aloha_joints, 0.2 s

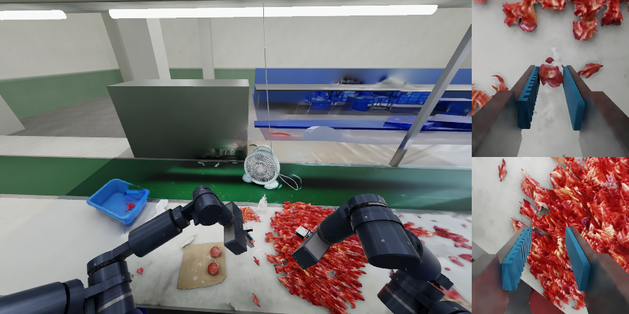R joints 147 -85 37 115 53 -121 -137, 422 -214 123, 21 16 -97, 62 -78 0, 30. L joints -128 -112 146 -69 -34 78 22, 500 -61 51, 2 -52 -86, -100 -7 2, 21. Torso joints 556. Base. Camera 143 -3 669, 85 0 -53, 0 -100 0
[-2.234, -1.951, 2.556, -1.208, -0.595, 1.362, 0.380, 0.22, 2.559, -1.481, 0.650, 2.005, 0.923, -2.103, -2.391, 0.33, 0.556, 0.000, 0.000, 0.000]

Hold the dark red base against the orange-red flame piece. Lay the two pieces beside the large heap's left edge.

[-2.208, -1.989, 2.589, -1.132, -0.521, 1.297, 0.320, 0.19, 2.559, -1.481, 0.650, 2.005, 0.923, -2.103, -2.391, 0.32, 0.556, 0.000, 0.000, 0.000]
